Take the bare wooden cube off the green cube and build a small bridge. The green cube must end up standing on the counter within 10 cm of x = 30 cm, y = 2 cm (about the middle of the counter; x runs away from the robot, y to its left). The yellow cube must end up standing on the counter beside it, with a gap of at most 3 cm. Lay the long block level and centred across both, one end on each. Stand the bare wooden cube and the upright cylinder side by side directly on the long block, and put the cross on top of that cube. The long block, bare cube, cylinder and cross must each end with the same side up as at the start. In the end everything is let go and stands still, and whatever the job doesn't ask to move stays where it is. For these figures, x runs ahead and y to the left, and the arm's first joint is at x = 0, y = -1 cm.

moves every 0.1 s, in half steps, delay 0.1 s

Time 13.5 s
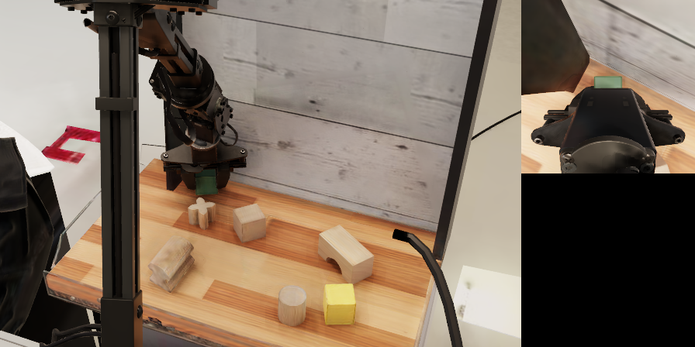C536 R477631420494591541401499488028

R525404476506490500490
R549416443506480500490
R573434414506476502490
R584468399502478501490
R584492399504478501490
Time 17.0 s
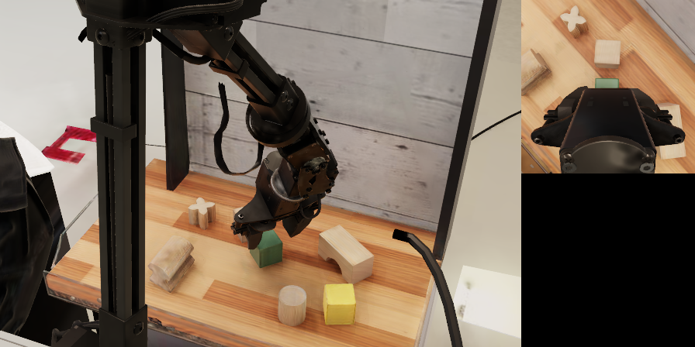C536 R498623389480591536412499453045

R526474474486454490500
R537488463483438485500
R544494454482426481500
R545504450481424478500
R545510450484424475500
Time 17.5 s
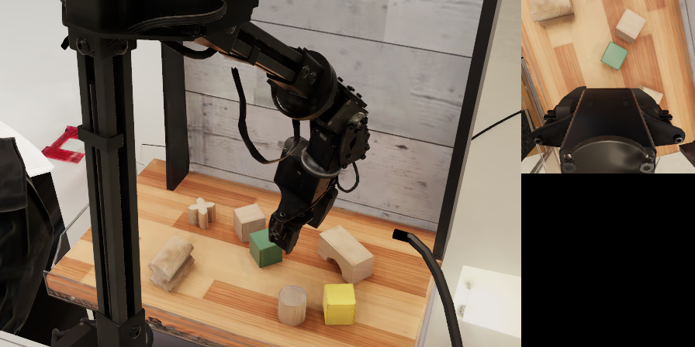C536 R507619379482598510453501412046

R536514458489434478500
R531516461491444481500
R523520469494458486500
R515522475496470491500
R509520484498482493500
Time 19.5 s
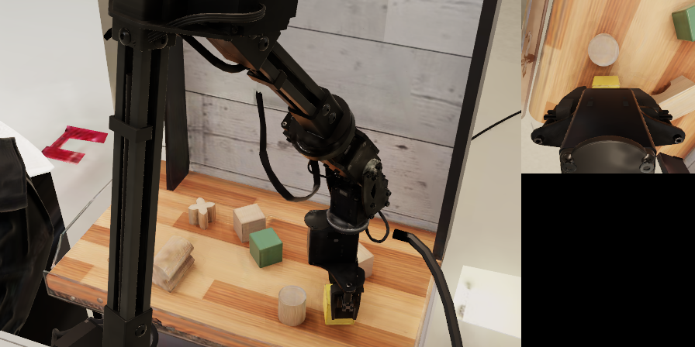C536 R515631370499600499502499400046

R498512501
R498508501
R499504502499500502470
R498502501499500502470
R499498502500500500483
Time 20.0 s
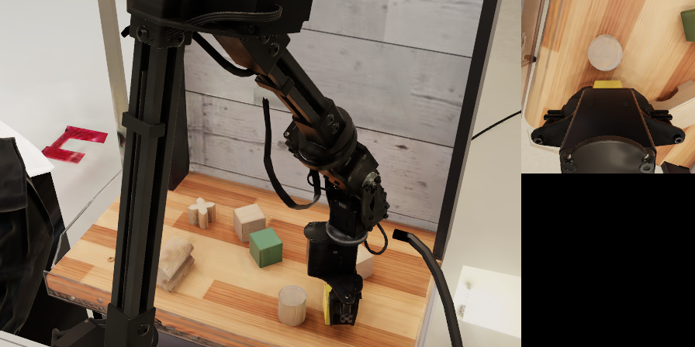C536 R515633370499600498503498400028

R501498502500502500489
R499500502500502500489
R499498502502502501489
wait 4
R505478504501500498490
R508456508503500497490
R502444509503508497490
R499434512503516497490
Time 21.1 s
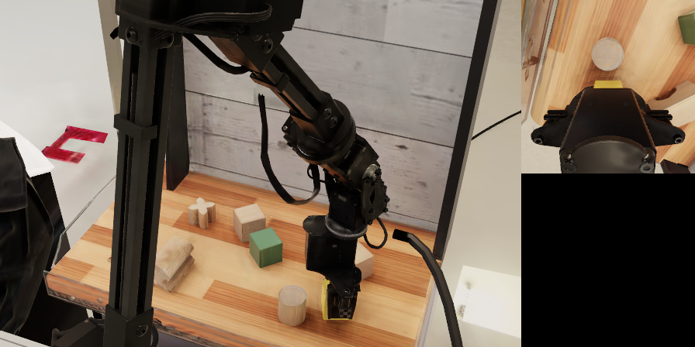C536 R514628370498600498501498400028

R486448521503544497490
R473464530501566496490
R461484535499570498490
R459494536501574498490
R457508534500574500490
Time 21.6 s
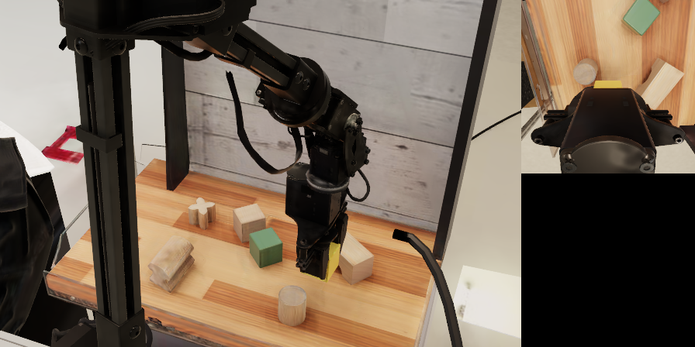C536 R508621375497600499442497418028

R458518532498572499490
R467526528499558498490
R472538526500544500490
R483540516500526500490
R493538511500510500490
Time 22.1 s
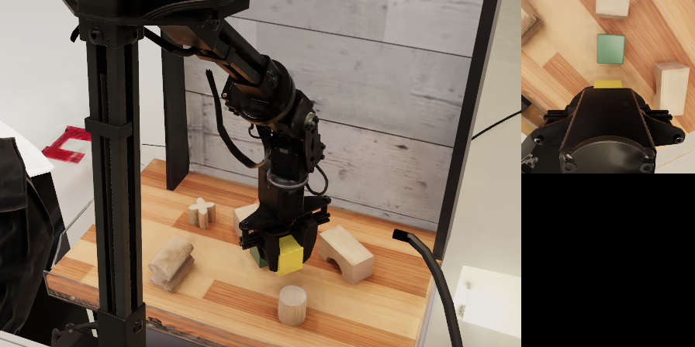C536 R501628380497600499411497455028

R496530505
R497522503
R499514504
R497510503
R497504503
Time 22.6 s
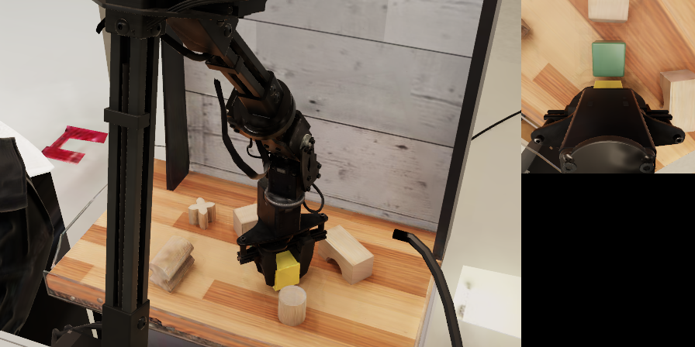C536 R501633381497600499410497456028

R497502503
R499500504
R499500504
R499500504
hold
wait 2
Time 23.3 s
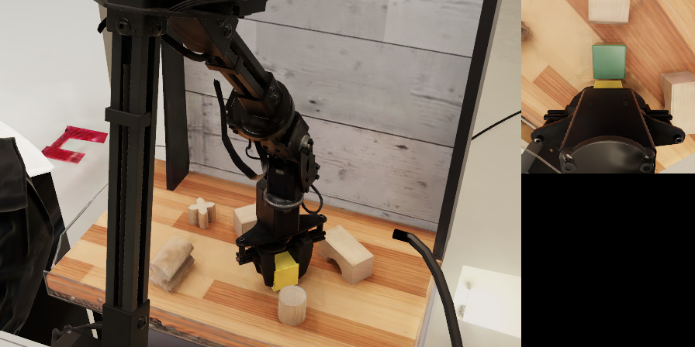C536 R500633381497600499410497456028

hold
R500500500500500500514
R499500502500500500514
R500500500501500498510
hold
hold
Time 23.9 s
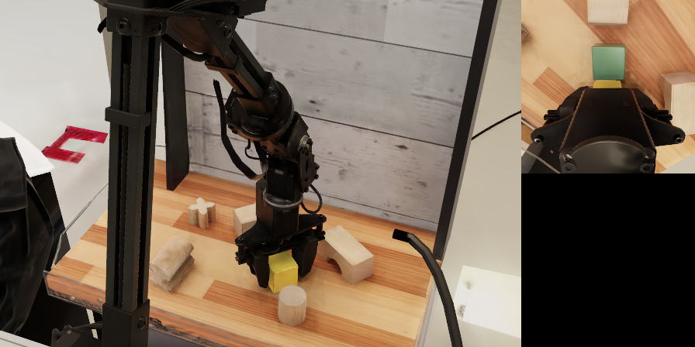C536 R500633381497600499410497457040

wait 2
R505478504502498499500
R506456508
R507442506
R509434507
R532450511503492497507
R554468521503486497507
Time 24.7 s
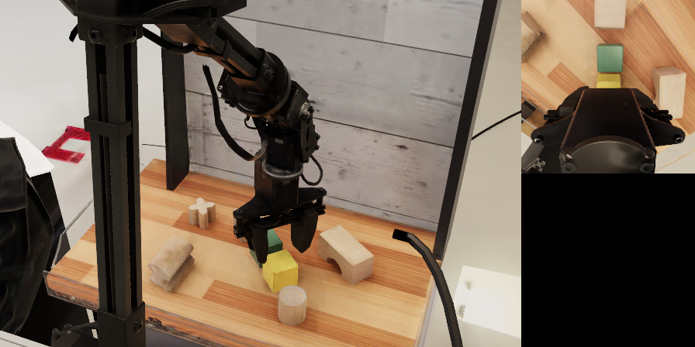C536 R501624383497600500410497456042

R573490522501486498500
R581504522500484500500
R563518513498488501500
R548522507498492501500
R526520503498494499500
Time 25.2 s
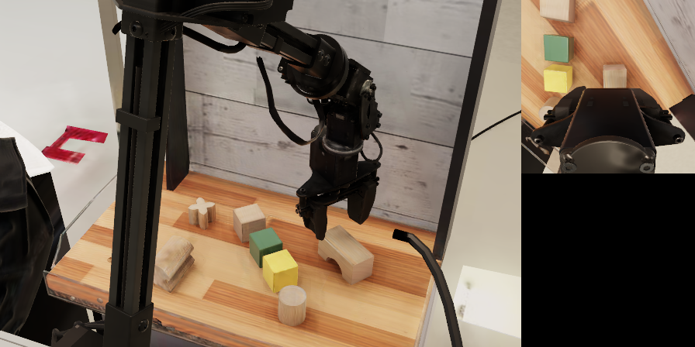C536 R517622389498600502417500445047

R515516500
R509508498
R507502498
R506498500
R508498500
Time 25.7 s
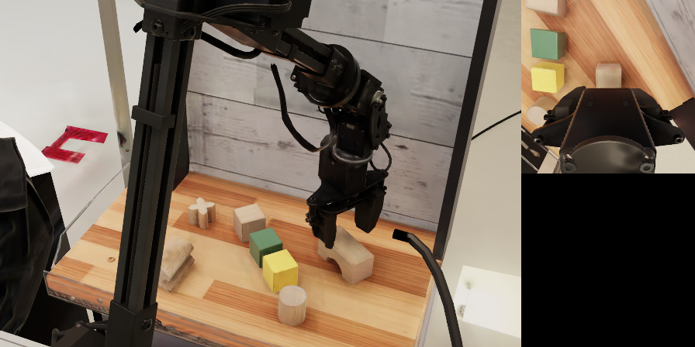C536 R517625389497600500417498445047

R506498500
R506498500
R504500499
hold
hold
hold
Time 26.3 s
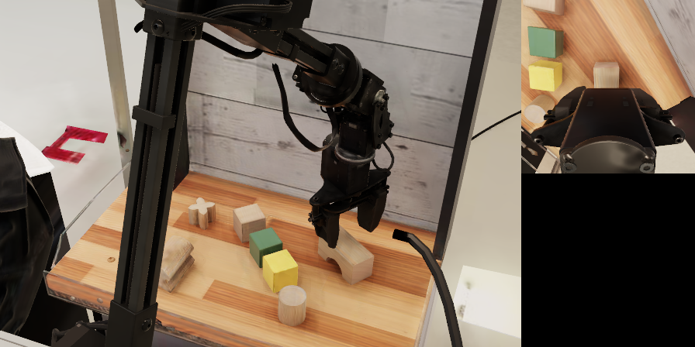C536 R518624389498600500417498444047

hold
R497512495498498501500
R494524490
R496532491
R496534493
R494532492
R493526494
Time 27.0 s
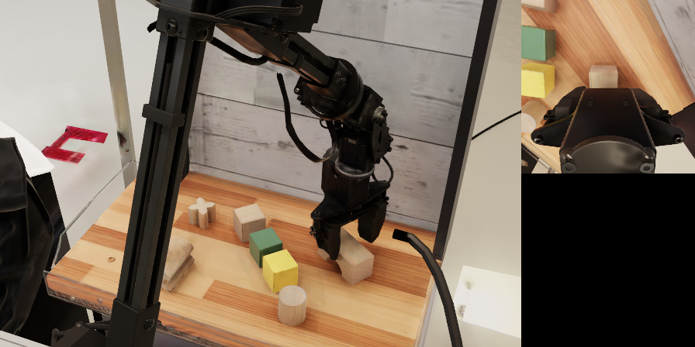C536 R519630389499600501418500443047

R495516495
R495510495
R497506495499500504470
R495506495499500504470
R495504495498502501483
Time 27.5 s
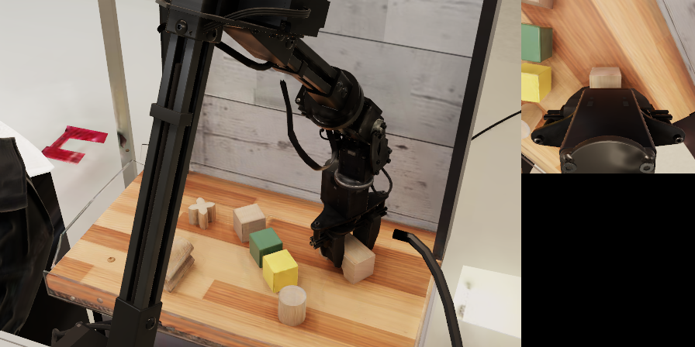C536 R519632389499600500419499442028

R495502496498502501490
R495502496499502502489
R497502497499502502489
R497502497
R497502497
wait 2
R501474502501500498490
R507448506503500497490
R477434502502508499490
R448422502502516499490
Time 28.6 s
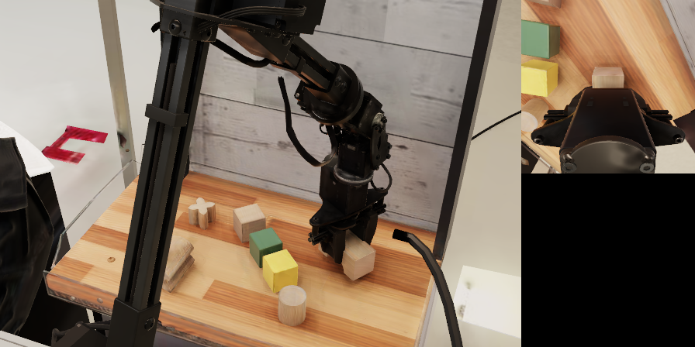C536 R518627387498600500416498445029

R420446497501520498490
R399474497501520498490
R420502497500512500490
R448518502501504498490
R476522504
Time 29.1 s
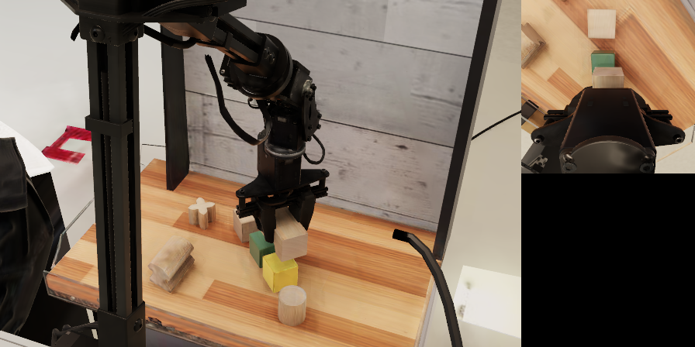C536 R500622385497600498409496459029

R495518503
R498510506
R499506504
R498502506
R498500506
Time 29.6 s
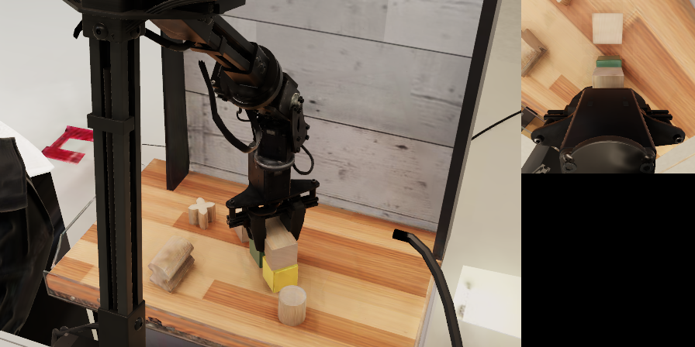C536 R498625385498600499409497460029

R498498506
R498498506
R498498506
hold
R501498504
hold
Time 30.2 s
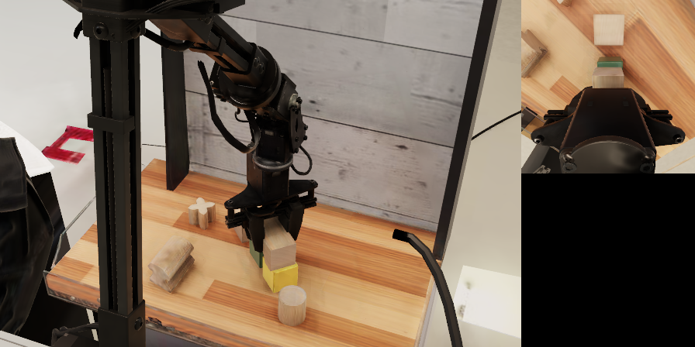C536 R498625386498600499409497459029

hold
R501500502502500501514
R500500500502500501514
R500500500500500500510
hold
hold
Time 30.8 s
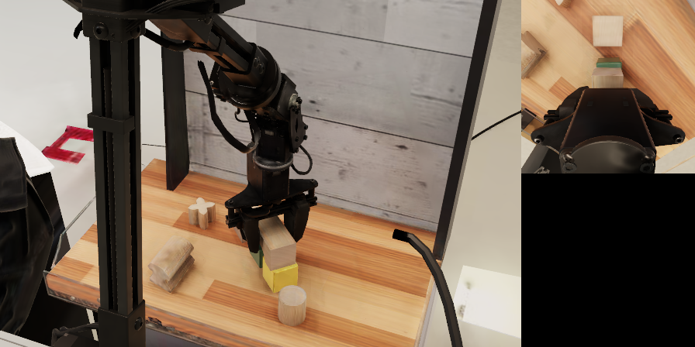C536 R498625386498600500409498459041

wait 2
R503478503502500499500
R505456505
R503442505
R502432509
R492460531504500499507
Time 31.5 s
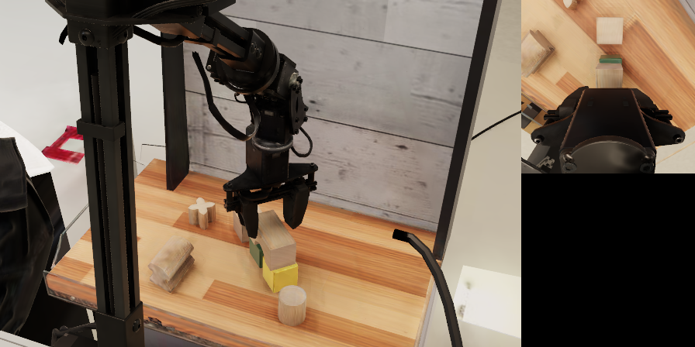C536 R498618386497600499409497459041

R481486553504502499507
R472516563
R466544563
R475548545
R486542527
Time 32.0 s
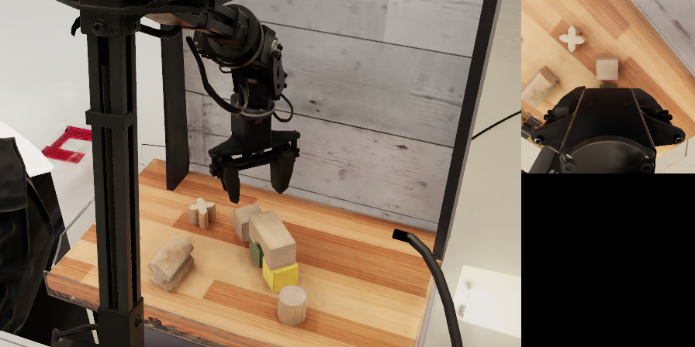C536 R493618398498600501408498460047

R494530513
R498522508
R498510506
R499502504
R501498504
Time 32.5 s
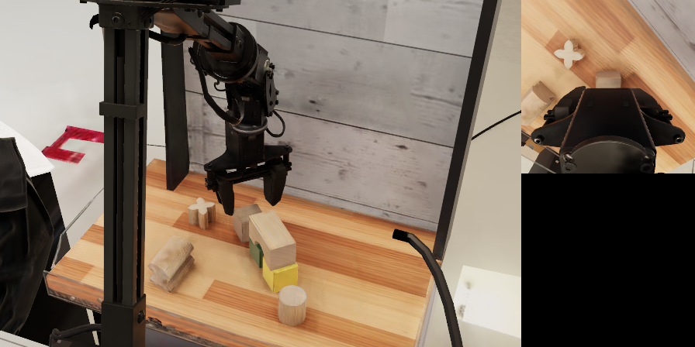C536 R492624401498600500409498460047

R501498504
R499498504
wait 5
R499512496499500502500
R498524493
R498534491
R498538491
R499534489495500503500
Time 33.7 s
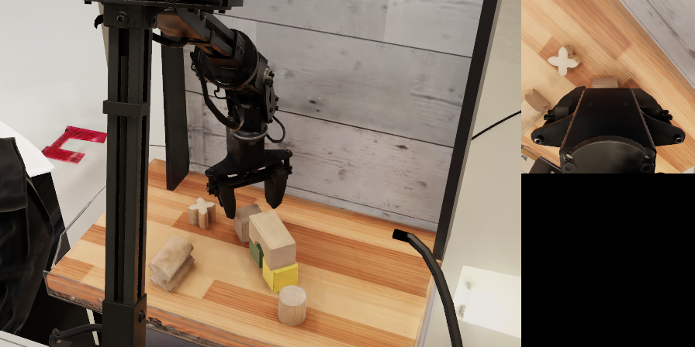C536 R492629402499600503408500460047

R496528491
R498520493
R498512493
R498508493498498501470
R498506493498498501470
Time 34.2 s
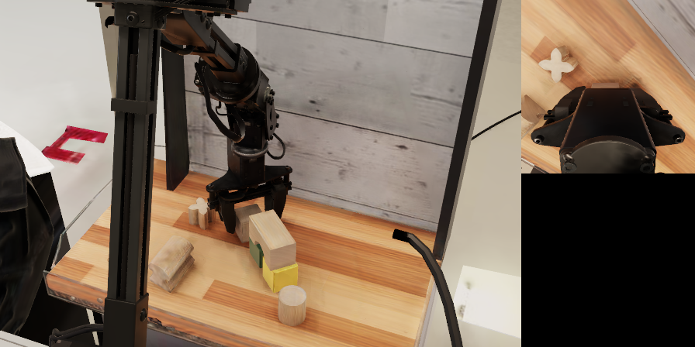C536 R492632402498600502408499461035

R498504493498498501482
R498504493498498501489
R498504493498498501489
R500504494498498501489
R500504494
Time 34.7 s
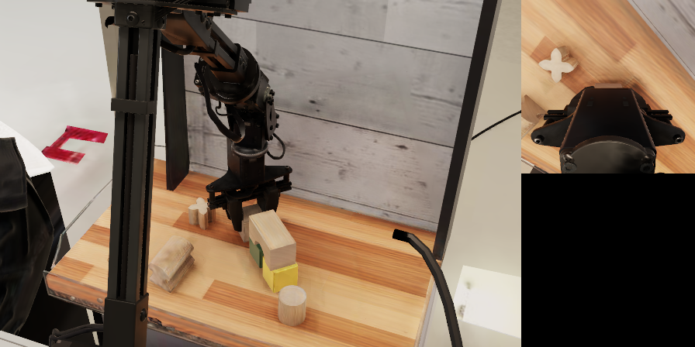C536 R492632402498600502408499460029

R499502496
R499502496
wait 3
R503476503502502499490
R508450508505502497490
R509422507
R509402507
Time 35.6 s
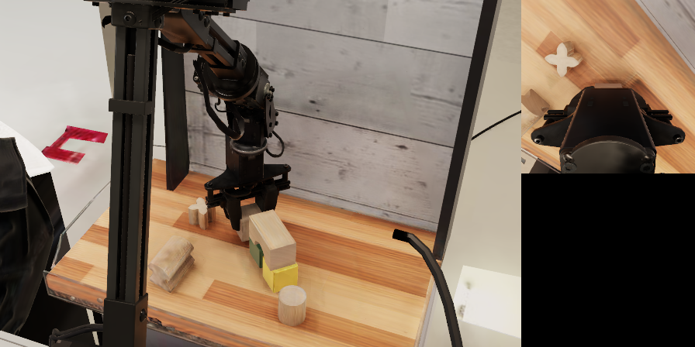C536 R491629400497600499409497459029

R513398489505500497490
R523400475507498498490
R531438463505498497490
R529478456
R519512468
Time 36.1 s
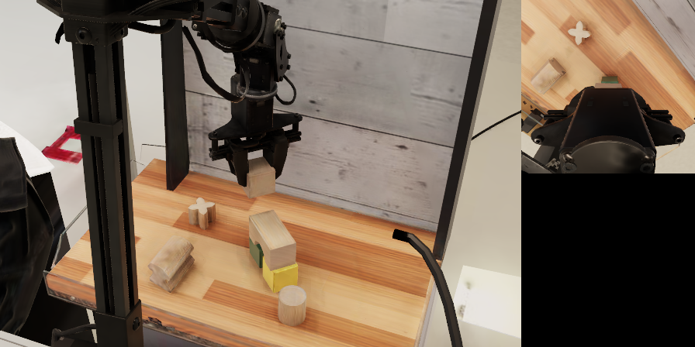C536 R494612392496600499409495458029

R514528487
R509524498
R506516502
R507508504
R505504504
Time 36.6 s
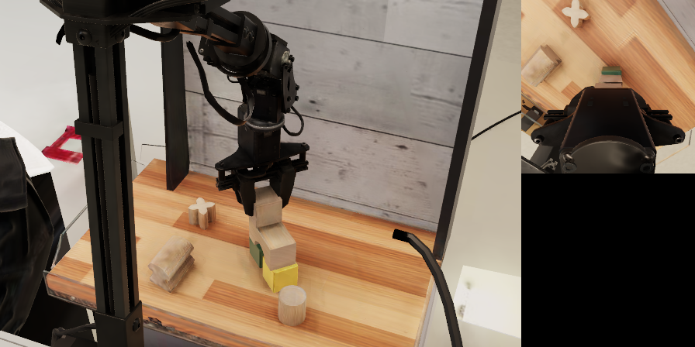C536 R495617390496600500409497458029

R505498504
R505496504
R507496504
R507496504
R505494505
R503496503
R505498504
R503498503
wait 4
R502498501500500500514
R502498501500500500514
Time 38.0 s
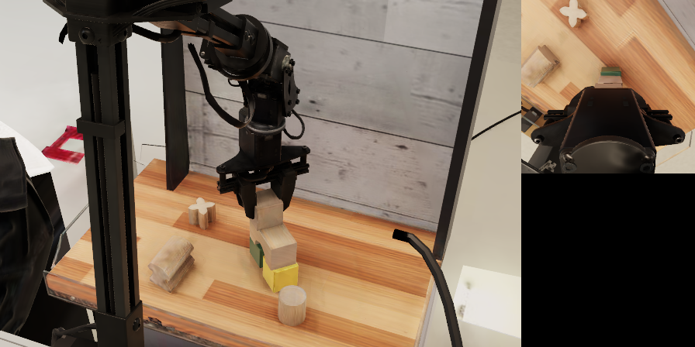C536 R496617390497600500409497459030

R500500500500500500510
hold
hold
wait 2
R499478502
R501456504502500499500
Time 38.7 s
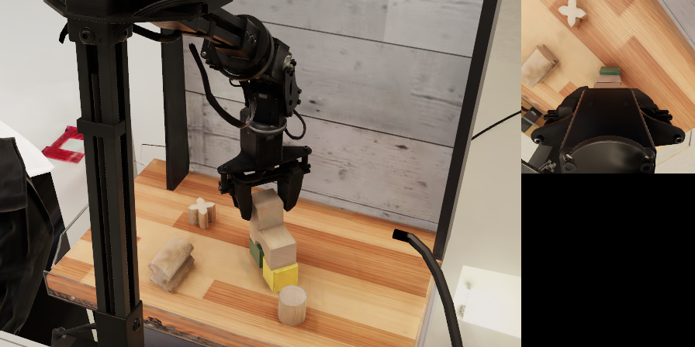C536 R496617390497600500409497459041

R501442504
R501434504
R508460477502504499505
R518484451502508501505
R525520424498510501500
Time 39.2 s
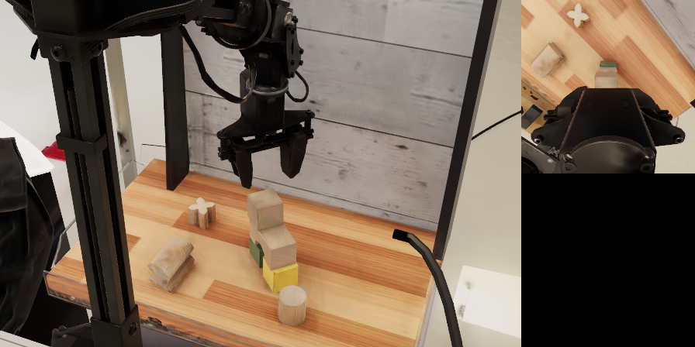C536 R497606388498600502409499459045

R527544410498514501500
R522560421497512503500
R516562440498510501500
R508554463498508501500
R502546478497504503500
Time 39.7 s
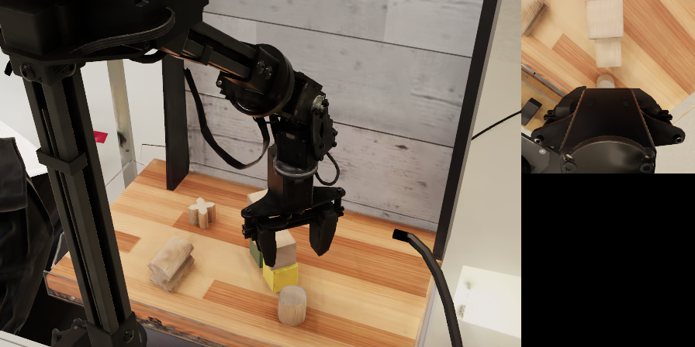C536 R503619371499600502406499466046

R499534487
R498524491
R497514495
R497508497
R497504497
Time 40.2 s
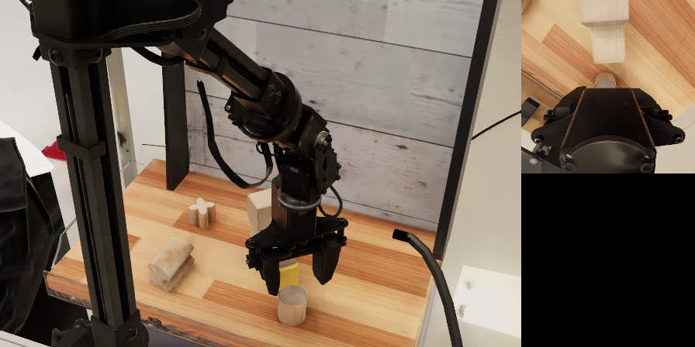C536 R504624369498600501406499465046

R497502497
R496502499
R497504497
R497502497
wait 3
R498510501
R496520499
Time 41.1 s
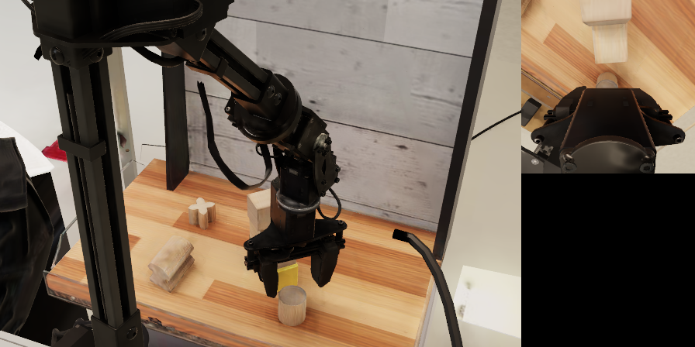C536 R504624369498600501406498466046

R494530498
R496536499
R498530499
R497524497
R496514499
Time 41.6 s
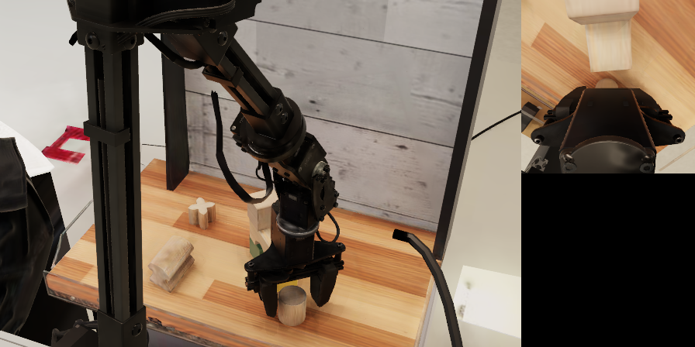C536 R504632369498600501405498467046

R498506499
R498502501500498500470
R499500502500498500470
R498500501500498500482
R498500499500498500490
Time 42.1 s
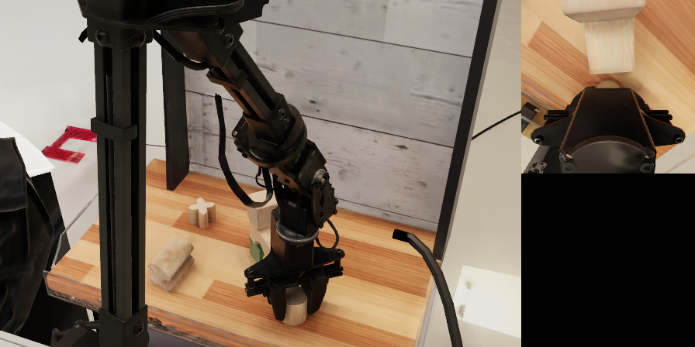C536 R503633369497600500406498467027

R499500502500498500490
R498502499498500499490
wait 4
R505478504502500499490
R508456508503500497490
R505432512
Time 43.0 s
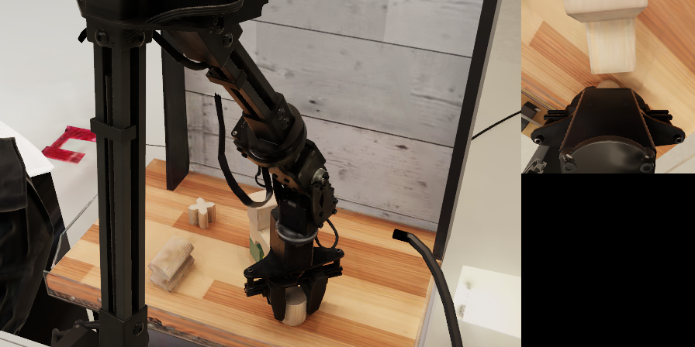C536 R503631368496600499406496466027

R506412516
R499406535505496497490
R492408552505492497490
R488448557503488497490
R487484556503488497490
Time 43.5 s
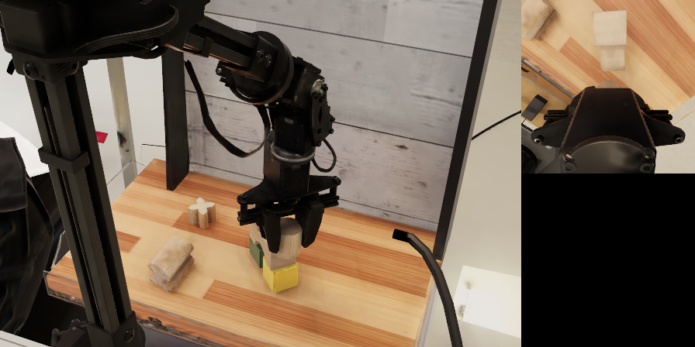C536 R501611377497600501408498461027

R489514532500494500490
R496536513
R503530505
R502522501
R500512500
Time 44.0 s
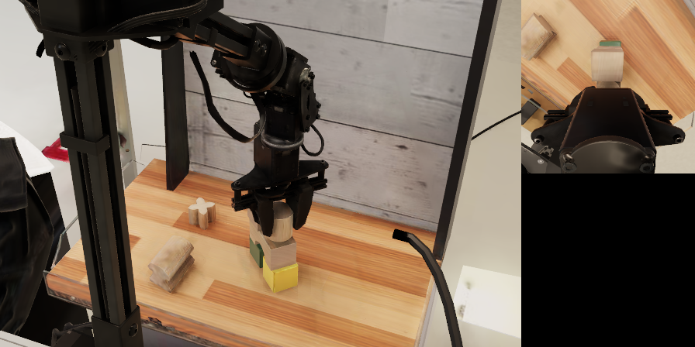C536 R500616382497600501409498458027

R501506498
R502504499
hold
hold
hold
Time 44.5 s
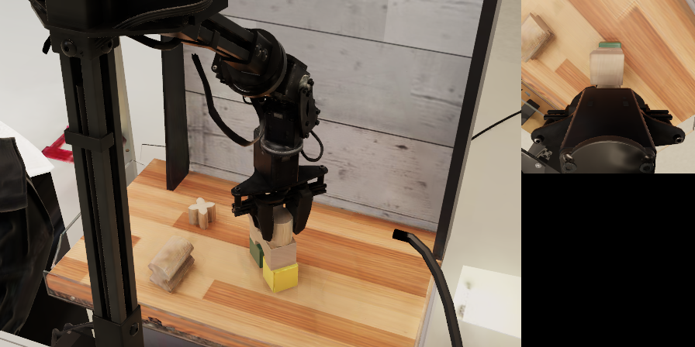C536 R500618382497600500409497458027

hold
R502498499501500498515
R502498501501500498515
R500500500500500500510
hold
hold
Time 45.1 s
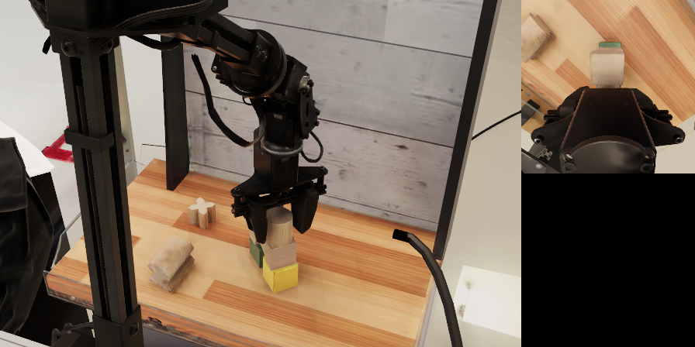C536 R500618382497600500409497458040

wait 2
R503476503502500499500
R505454505505500497500
R503442505
R502432507502498499500
R487452523502484499500
R470476540502472499500
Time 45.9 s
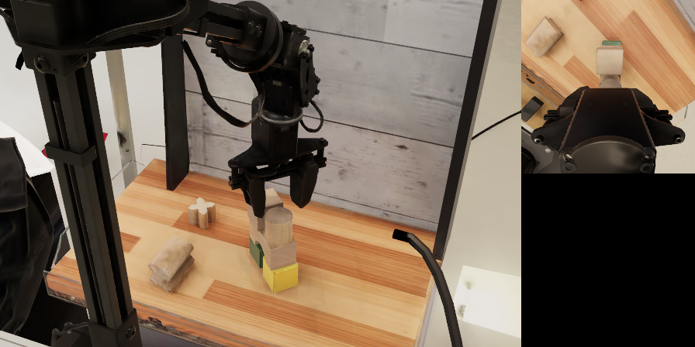C536 R499607383497600502410498457040

R447502556499456498500
R433516569499444498500
R429540570496442499500
R433552569496444499500
R445560556498454499500
